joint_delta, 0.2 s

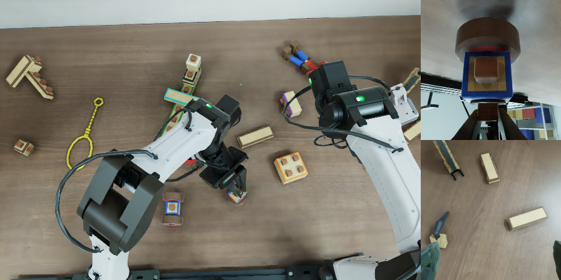R joints 10 86 78 -75 44 82, 293 -314 223, 20 -68 -71, -96 -27 -1, 85. L joints -38 116 83 -68 41 -75, 203 -43 90, -50 -45 -74, 67 -75 0, 13. Camera 29 31 896, 35 -1 -94, -3 -100 0

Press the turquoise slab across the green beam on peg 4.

R500500500500500500501 L509522524494513523487
